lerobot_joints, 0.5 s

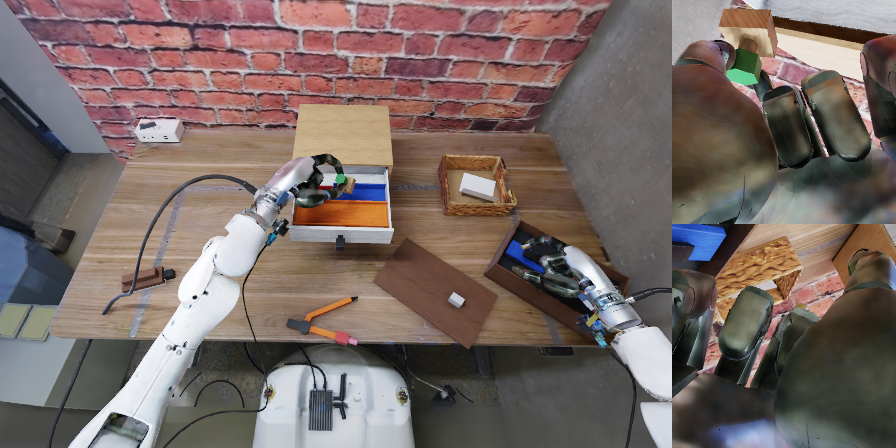R joints -92 -40 29 -105 5 10 14, 466 -410 173, 50 79 -35, -86 52 -5, 49, tips 39 -132 243, 40 -192 243, 32 -140 150, 53 -143 143, 67 -149 120. L joints 48 25 22 -113 21 14 -11, 602 -6 275, 25 -88 -41, 96 18 20, 20, tips -5 151 236, -5 181 234, 4 149 142, 22 154 133, 41 162 118. Camera 148 3 833, 52 0 -85, 1 -100 0
{"right_j1.pos": -92.5, "right_j2.pos": -40.2, "right_j3.pos": 28.9, "right_j4.pos": -104.7, "right_j5.pos": 5.1, "right_j6.pos": 10.2, "right_j7.pos": 13.6, "right_grip.pos": 52, "right_thumb_x.pos": 38.7, "right_thumb_y.pos": -131.7, "right_thumb_z.pos": 242.8, "right_index_x.pos": 40.3, "right_index_y.pos": -191.8, "right_index_z.pos": 243.3, "right_middle_x.pos": 31.6, "right_middle_y.pos": -140.0, "right_middle_z.pos": 149.7, "right_ring_x.pos": 53.2, "right_ring_y.pos": -143.5, "right_ring_z.pos": 142.6, "right_little_x.pos": 67.0, "right_little_y.pos": -149.1, "right_little_z.pos": 119.7, "left_j1.pos": 48.1, "left_j2.pos": 25.4, "left_j3.pos": 22.1, "left_j4.pos": -112.7, "left_j5.pos": 21.1, "left_j6.pos": 13.8, "left_j7.pos": -11.0, "left_grip.pos": 20, "left_thumb_x.pos": -5.0, "left_thumb_y.pos": 150.6, "left_thumb_z.pos": 235.7, "left_index_x.pos": -5.0, "left_index_y.pos": 181.3, "left_index_z.pos": 234.4, "left_middle_x.pos": 4.0, "left_middle_y.pos": 149.4, "left_middle_z.pos": 142.2, "left_ring_x.pos": 22.1, "left_ring_y.pos": 153.6, "left_ring_z.pos": 132.6, "left_little_x.pos": 41.0, "left_little_y.pos": 161.7, "left_little_z.pos": 117.7}

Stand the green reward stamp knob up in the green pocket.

{"right_j1.pos": -101.3, "right_j2.pos": -53.7, "right_j3.pos": 38.0, "right_j4.pos": -107.3, "right_j5.pos": -9.2, "right_j6.pos": -9.1, "right_j7.pos": 20.9, "right_grip.pos": 55, "right_thumb_x.pos": 38.7, "right_thumb_y.pos": -132.0, "right_thumb_z.pos": 242.7, "right_index_x.pos": 40.3, "right_index_y.pos": -191.5, "right_index_z.pos": 243.3, "right_middle_x.pos": 31.6, "right_middle_y.pos": -140.0, "right_middle_z.pos": 149.7, "right_ring_x.pos": 53.2, "right_ring_y.pos": -143.5, "right_ring_z.pos": 142.6, "right_little_x.pos": 67.0, "right_little_y.pos": -149.1, "right_little_z.pos": 119.7, "left_j1.pos": 40.6, "left_j2.pos": 28.0, "left_j3.pos": 36.4, "left_j4.pos": -124.5, "left_j5.pos": 51.8, "left_j6.pos": 49.6, "left_j7.pos": -23.4, "left_grip.pos": 0, "left_thumb_x.pos": -5.0, "left_thumb_y.pos": 150.6, "left_thumb_z.pos": 235.7, "left_index_x.pos": -5.0, "left_index_y.pos": 181.2, "left_index_z.pos": 234.4, "left_middle_x.pos": 4.0, "left_middle_y.pos": 149.4, "left_middle_z.pos": 142.2, "left_ring_x.pos": 22.1, "left_ring_y.pos": 153.6, "left_ring_z.pos": 132.6, "left_little_x.pos": 41.0, "left_little_y.pos": 161.7, "left_little_z.pos": 117.7}
